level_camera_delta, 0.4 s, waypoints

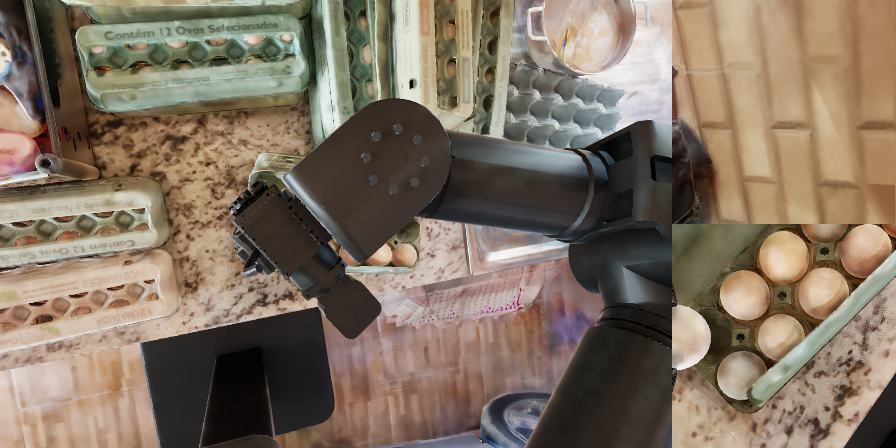R 35 577 -26, 0 100 -1, -74 0 -67, 40. L -433 407 118, 16 25 95, 99 1 -17, 95. Camera 694, 23 97 -4, 97 -23 0

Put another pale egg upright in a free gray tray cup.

R622483523488529500493
